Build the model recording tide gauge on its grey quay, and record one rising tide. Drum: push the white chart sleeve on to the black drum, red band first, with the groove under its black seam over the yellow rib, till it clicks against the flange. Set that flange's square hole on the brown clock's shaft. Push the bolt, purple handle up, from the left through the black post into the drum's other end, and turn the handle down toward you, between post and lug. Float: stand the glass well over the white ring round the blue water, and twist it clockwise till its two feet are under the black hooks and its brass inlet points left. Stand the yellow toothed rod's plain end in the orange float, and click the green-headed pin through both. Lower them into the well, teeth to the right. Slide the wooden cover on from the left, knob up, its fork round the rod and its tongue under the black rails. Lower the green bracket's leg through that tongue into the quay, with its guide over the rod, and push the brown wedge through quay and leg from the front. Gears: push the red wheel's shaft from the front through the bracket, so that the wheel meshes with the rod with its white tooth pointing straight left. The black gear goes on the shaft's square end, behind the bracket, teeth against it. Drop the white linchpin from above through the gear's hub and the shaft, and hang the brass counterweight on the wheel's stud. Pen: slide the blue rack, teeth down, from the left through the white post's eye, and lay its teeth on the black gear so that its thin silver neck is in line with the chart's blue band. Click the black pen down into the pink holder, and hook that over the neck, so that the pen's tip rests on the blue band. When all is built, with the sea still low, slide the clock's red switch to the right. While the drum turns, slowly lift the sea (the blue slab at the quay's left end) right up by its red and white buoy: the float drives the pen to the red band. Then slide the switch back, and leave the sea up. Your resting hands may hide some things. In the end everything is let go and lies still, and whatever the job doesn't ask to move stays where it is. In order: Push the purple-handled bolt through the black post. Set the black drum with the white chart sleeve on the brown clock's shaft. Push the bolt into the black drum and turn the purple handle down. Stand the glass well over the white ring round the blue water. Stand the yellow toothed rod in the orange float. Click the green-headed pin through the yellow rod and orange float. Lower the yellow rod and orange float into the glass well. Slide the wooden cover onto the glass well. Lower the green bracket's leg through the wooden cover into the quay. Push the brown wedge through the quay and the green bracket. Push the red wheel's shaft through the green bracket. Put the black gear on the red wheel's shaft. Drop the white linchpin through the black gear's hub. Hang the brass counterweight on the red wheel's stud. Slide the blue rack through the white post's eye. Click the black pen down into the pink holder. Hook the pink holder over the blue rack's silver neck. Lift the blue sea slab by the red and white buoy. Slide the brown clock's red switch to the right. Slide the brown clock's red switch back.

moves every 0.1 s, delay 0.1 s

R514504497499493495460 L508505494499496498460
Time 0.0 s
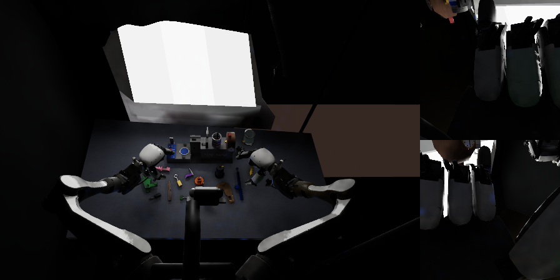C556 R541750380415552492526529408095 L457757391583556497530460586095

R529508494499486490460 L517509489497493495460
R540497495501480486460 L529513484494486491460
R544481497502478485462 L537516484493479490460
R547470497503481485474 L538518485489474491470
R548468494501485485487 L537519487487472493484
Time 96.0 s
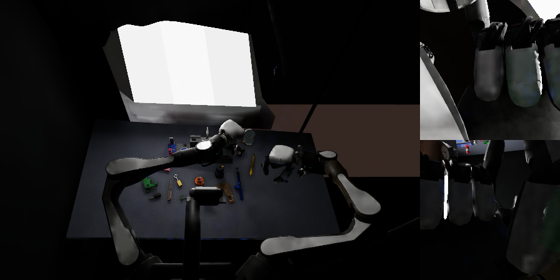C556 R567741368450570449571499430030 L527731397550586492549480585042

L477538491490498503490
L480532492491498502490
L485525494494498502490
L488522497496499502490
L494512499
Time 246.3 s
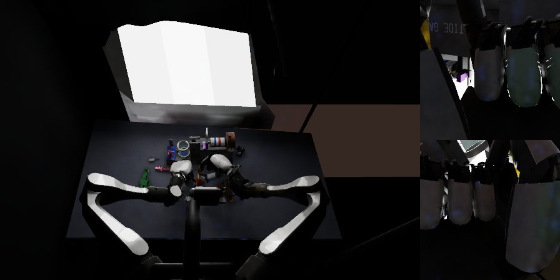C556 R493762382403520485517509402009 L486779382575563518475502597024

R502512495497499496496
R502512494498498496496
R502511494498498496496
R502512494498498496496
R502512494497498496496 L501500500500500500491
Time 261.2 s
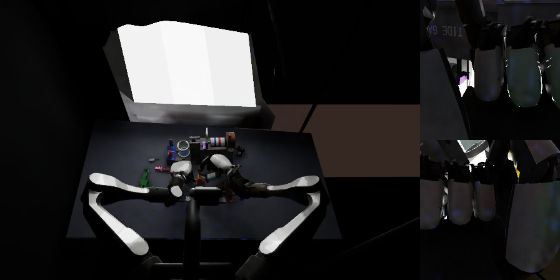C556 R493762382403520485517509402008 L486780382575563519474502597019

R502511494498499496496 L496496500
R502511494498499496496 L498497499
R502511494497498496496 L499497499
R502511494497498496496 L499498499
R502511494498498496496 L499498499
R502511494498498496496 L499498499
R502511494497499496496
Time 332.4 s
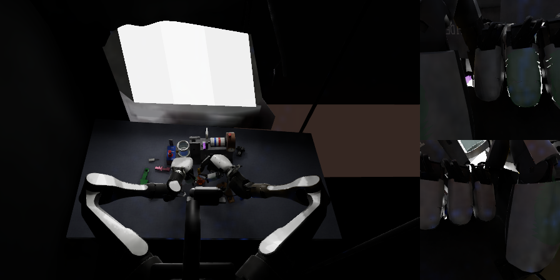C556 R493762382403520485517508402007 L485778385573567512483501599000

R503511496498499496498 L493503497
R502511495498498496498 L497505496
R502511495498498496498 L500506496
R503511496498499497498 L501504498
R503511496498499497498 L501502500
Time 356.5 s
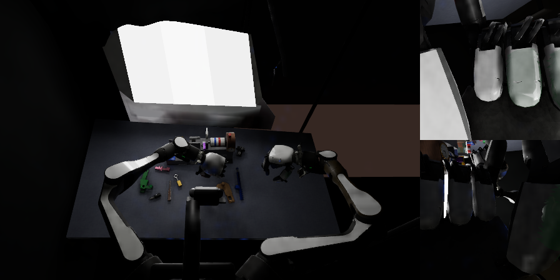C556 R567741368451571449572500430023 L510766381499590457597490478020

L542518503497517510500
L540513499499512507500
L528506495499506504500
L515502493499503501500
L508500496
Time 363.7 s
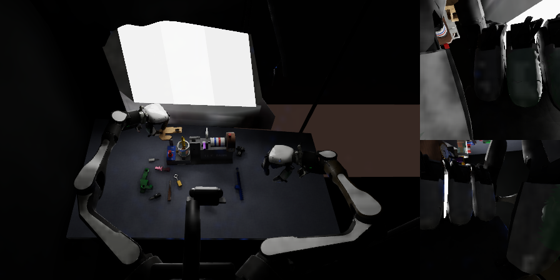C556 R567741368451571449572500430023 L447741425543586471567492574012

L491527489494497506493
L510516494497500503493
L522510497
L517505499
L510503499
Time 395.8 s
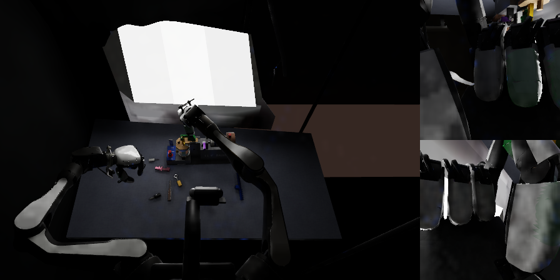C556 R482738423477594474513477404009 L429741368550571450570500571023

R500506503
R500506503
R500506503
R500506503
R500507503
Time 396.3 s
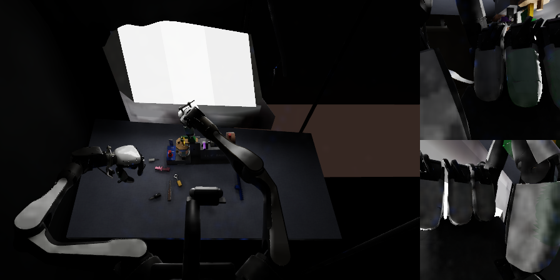C556 R482740423477594474513476404009 L429741368550571450570500571023

R500507503
R501507503
R501506503
R500506503
R501506502
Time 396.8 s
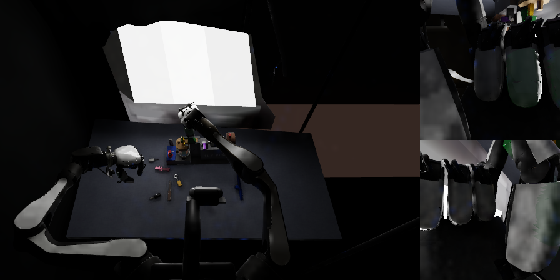C556 R482742423476594474513477404009 L429741368550571450570500571023

R501506502
R501505503
R501505503
R500506502
R501505502
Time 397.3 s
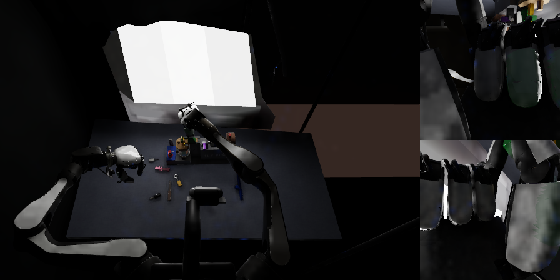C556 R482742423476594474513477404009 L429741368550571450570500571023

R501505501
R500500500
hold
hold
hold
R500499501500500500514
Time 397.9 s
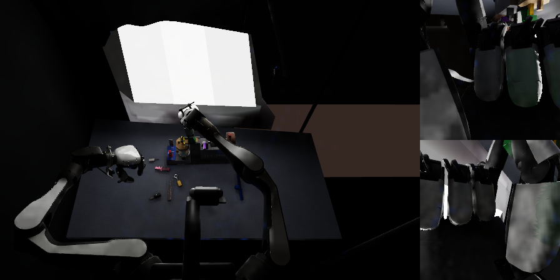C556 R482742423476594475513477404009 L429741368550571450570500571023

R498497501
R498497500500500500514
R498497500500500500510
R499497500500500500508
R498497500500500500506
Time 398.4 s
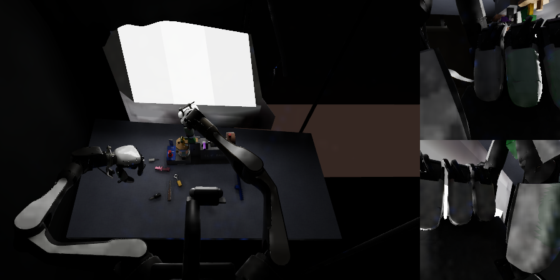C556 R482742423476594475513477403014 L429741368550571450570500571023

R498497500500500500505
R498497499500500500505
R499497499500500501505
R499497500500500500505
R500498501500500500505
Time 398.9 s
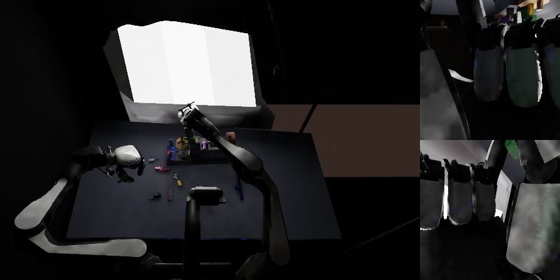C556 R482742423476594474513476404016 L429741368550571450570500571023

R500498501
hold
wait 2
R503485503 L514503502502502500500
R506471505 L527506504504504500500
R509467508506496504510 L546509505507508501500
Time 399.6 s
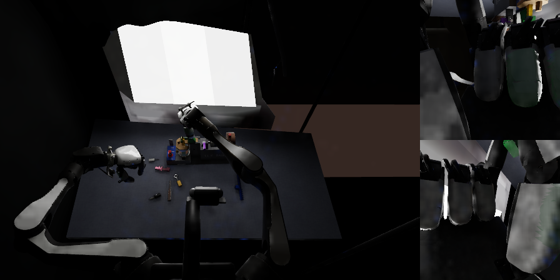C556 R482739422477593473513475404016 L430742369549572452570500571023

R511470509510493508510 L557511505509510502500
R521490499514487512508 L569513507515513507500
R531508490516485516506 L576516506519514512500
R549518472515484519505 L573518503525515516500
R564521458513484520505 L567520500528515518500
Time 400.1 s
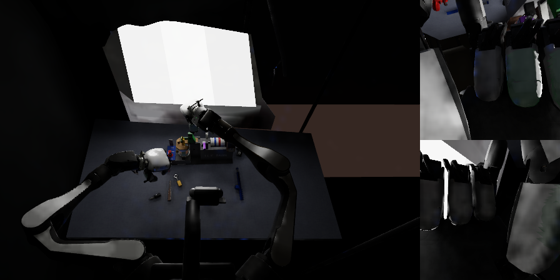C556 R485730422462591487534501406021 L455749373528589466581497558023

R572516448510485520505 L555520494530514517500
R576512439508486520500 L547520490533514515500
R579508435504488517500 L534524477530513510500
R581505436501489513500 L524528468528515506500
R581504441498489508500 L503532462528518505500
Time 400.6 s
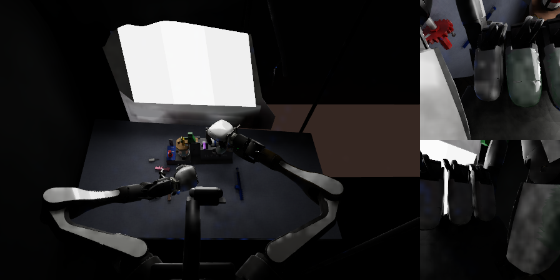C556 R508736398438577484550523417022 L474758373500598518592493537023

R581506449499489501500 L483539455521517503500
R579506459496491497500 L464538461513514505500
R577505463492492496500 L453535469509511506500
R578506471491492493500 L459529484505507506500
R580507477490493491500 L470525494503505504500
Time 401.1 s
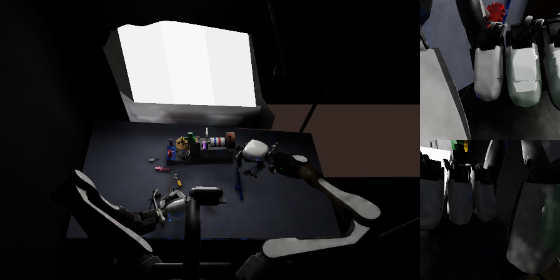C556 R541739374440571463565517426022 L464772358503588548599491510023

R569506487490495491500 L485513499502502502500
R556506492490496493500 L496506499
R531504498495497496500 L501502499
R511503499
hold
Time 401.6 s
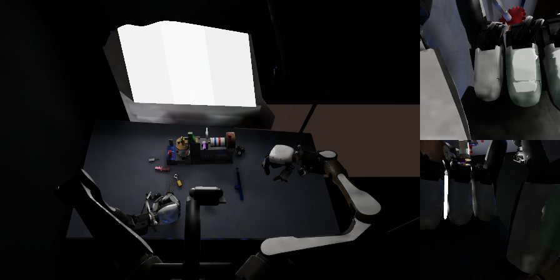C556 R568741368451571450571499430022 L458776358501587550600494508023

R498500499
hold
hold
L501505503500501500496
L502509506
L502509507
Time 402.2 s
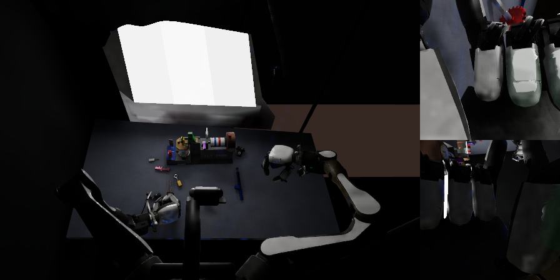C556 R567741368451570449572500430022 L458777358502586550600494507023

L502509505
L502508504
L501507503
L502506503500501499495
L501507504500501499495
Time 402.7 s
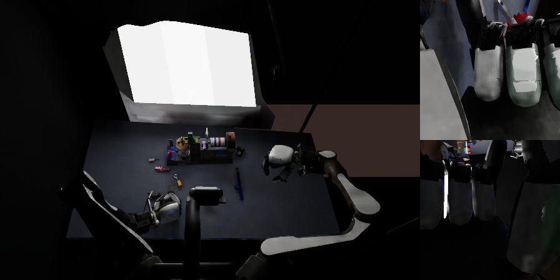C556 R567741368451570449572499430022 L458781360502586550600494507022

L500507502500500500489
L499506501500500500491
L499505499499500500485
L500504499499500501489
L500503499499500501495
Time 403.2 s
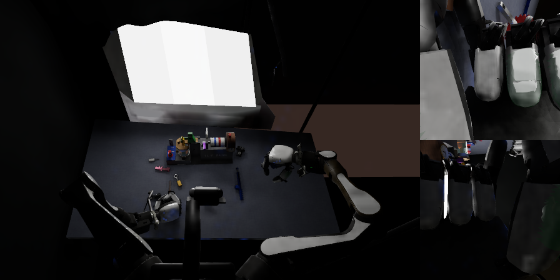C556 R567741368451570449572499430022 L458782362503586552600493506010

L500503498499500500495
L500503498498499500495
L500503498
L500503498
L499503499
L499502499
L500502498
L500502498
L499502499
L499502499
hold
L500488502500500499495
L500474504500500498495
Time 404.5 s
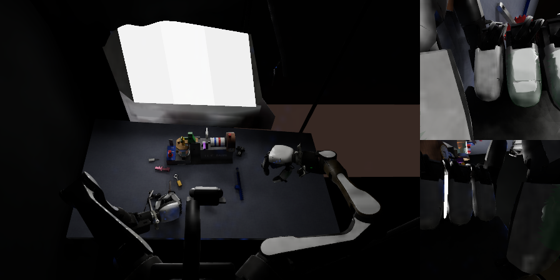C556 R567741368451570449572499430022 L459782362503586551600493506010

L502461519503503490495
L505452535508505482495
L505439550513508478495
L506432553514511477495
L505427551515515479495
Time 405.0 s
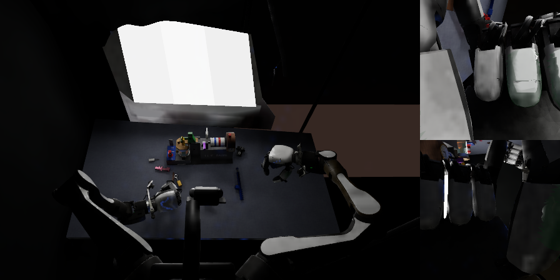C556 R567741368451570449572499430022 L463768370528584546595468500010

L504428548515517480495
L503441543513517484495
L503454538512516487495
L502472523509510493495
L502486509506505497495
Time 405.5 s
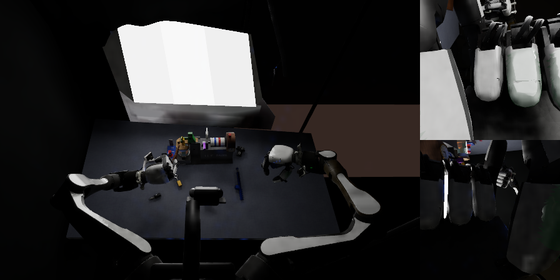C556 R567741368451570449572499430023 L464744389560567544580446473010

L502492499504503498495
L502493498503502498495
L500493498503501499495
L499493499503501499495
L500495499
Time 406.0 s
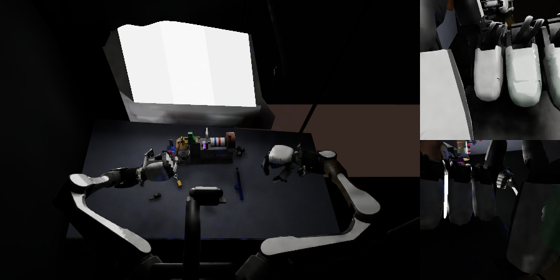C556 R567741368451570449572499430023 L465743390562565544578446469010

L500497499
hold
hold
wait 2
L503503492497498502495
L506507483494495503495
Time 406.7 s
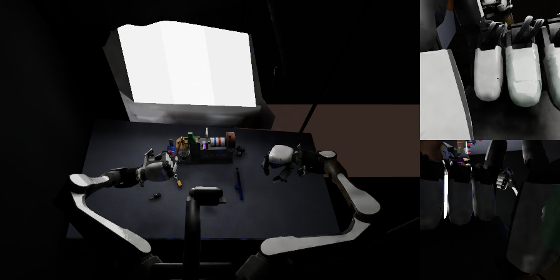C556 R567741368451570449572499430023 L466742390563564545578446469009

L517507471492491505495
L526507464490489508495
L534507468491487512495
L537506477493485516495
L533518501496486519495
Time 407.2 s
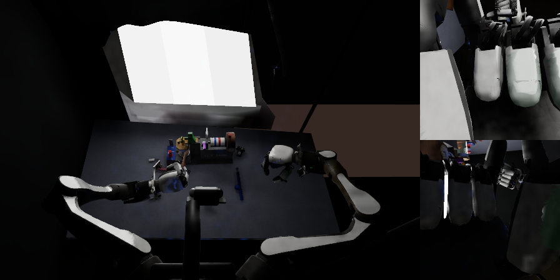C556 R567741368451570449572499430023 L476746379543577548589456490009

L530530518497490521495
L521538529497492519495
L519539528497496515495
L514534524497498510495
L510529520498498508495
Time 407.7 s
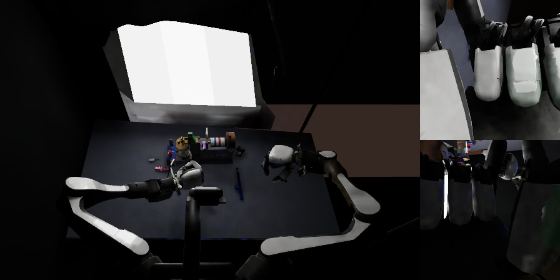C556 R567741368451570449572499430023 L484760389508586551599487506009

L508519516499499505495
L507514514498499503495
L504507509
L502502504
hold
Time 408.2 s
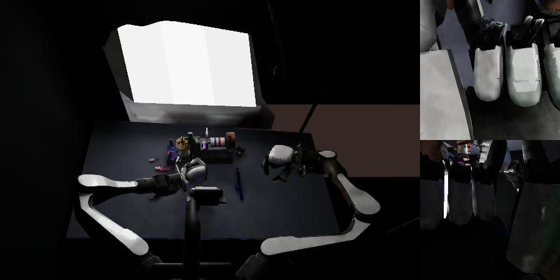C556 R567741368451570449572499430023 L486767396501587550599494509009

hold
hold
L503503501
L504504502
L504504503
L503502503
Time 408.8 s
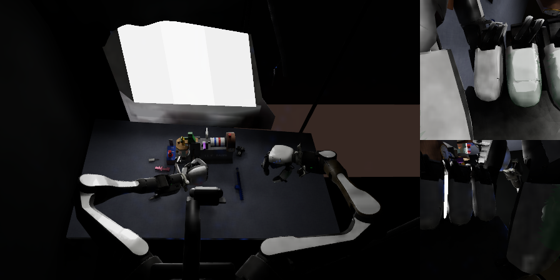C556 R567741368451570449572499430023 L487768396501587549599494509009

L502501503
hold
hold
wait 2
L499500502
L500499503
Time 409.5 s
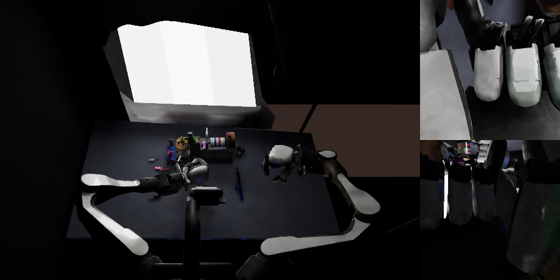C556 R567741368451570449572499430023 L487768397501587549599494509009

L500499504
L500499503
L500500503
L500500503
L500499505
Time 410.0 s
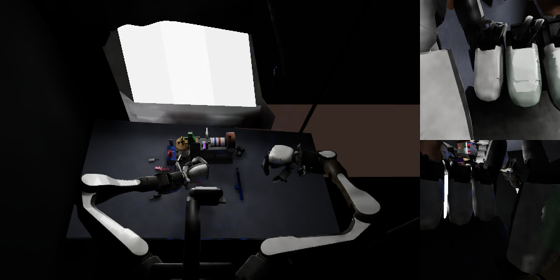C556 R567741368451570449572499430023 L487768398501587549599494509009

L499499507
L499499507
L499499507500500500495
L500499508
L500498508
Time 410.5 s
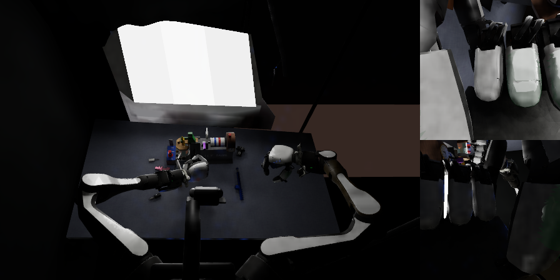C556 R567741368451570449572499430023 L487768401501588548599494509009

L499498509
L500500500500500500495
L500500500
hold
hold
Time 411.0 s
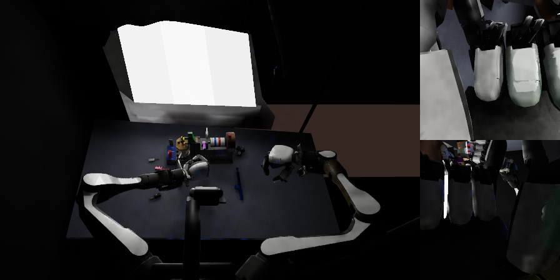C556 R567741368451570449572499430023 L488769401501589546599494509009

hold
L497498500
L494497499502500501495
L494497498
L497498497501500500495
L497499498501499500495
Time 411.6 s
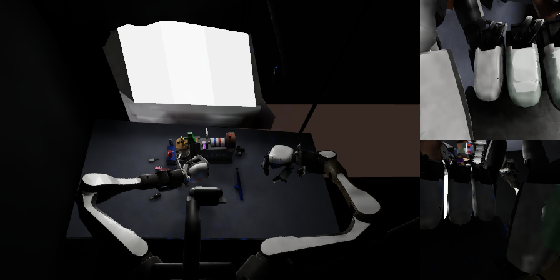C556 R567741368451570449572499430023 L488768400501587549600494508009

L497500498
L498501498
L498501499
L498501499
L498501499
L498501499
hold
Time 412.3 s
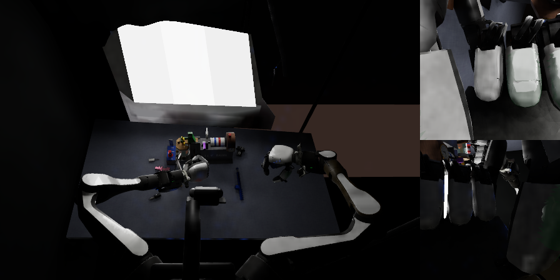C556 R567741368451570449572499430023 L488768400501587550599494508009

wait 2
L501500502
L503499504500501499495
L503499505
L502498507500501500495
L502498507
L502497509500500500495
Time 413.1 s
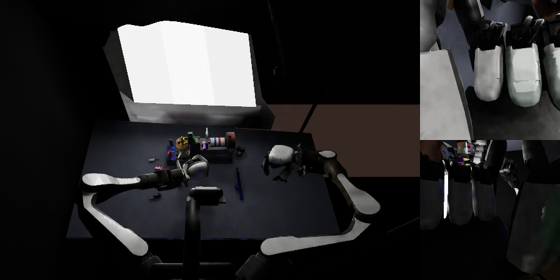C556 R567741368451570449572499430023 L488768401502588547599493508009

L501496511
L500495513
L500500500500500500495
L500500500
hold
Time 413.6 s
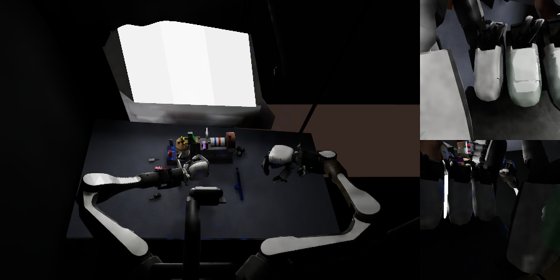C556 R567741368451570449572499430023 L488769401503590544599493508009

L500499502
L500499502
L501498500503500500495
L502498499507500501495
L504496500505498500495
L505496501501496499495
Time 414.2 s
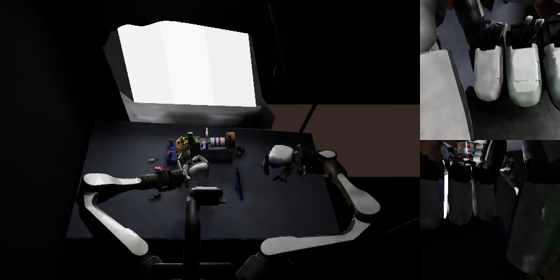C556 R567741368451570449572499430023 L488769401501587549599494508009

L506496501500496499495
L507497501499496499495
L501497502500501499495
L497497502500505499495
L495496504502505500495
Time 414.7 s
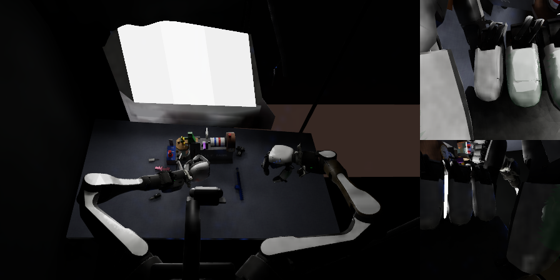C556 R567741368451570449572499430023 L488769401499588548599494512009

L494497504502507500495
L494499502501509500495
L496498502502506501495
L500498502
L505499501501498500495
